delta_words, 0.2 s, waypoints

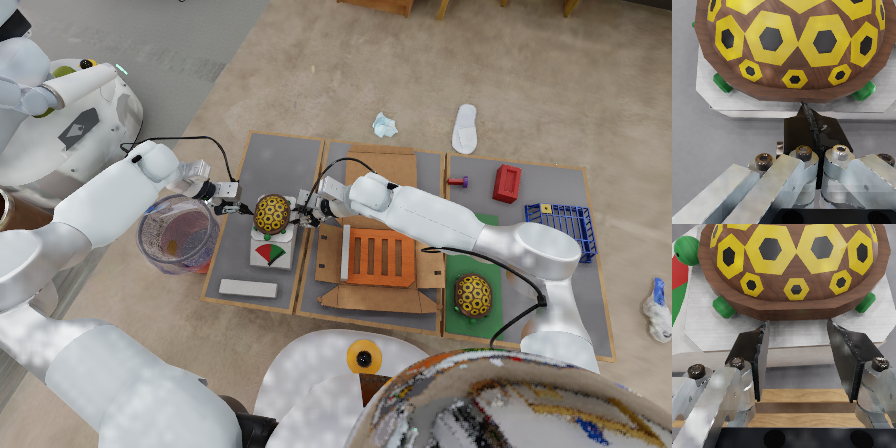R -139 856 356, -72 69 11, 15 0 99, 37. L -260 852 363, 53 85 -5, -9 -1 -100, 0. Camera 1183, -1 93 36, 100 1 0

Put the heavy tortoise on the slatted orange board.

R left 14 up 9 near 7 ccw 1 tipleft 1 close 1 L right 16 up 6 away 2 cw 1 tipright 2
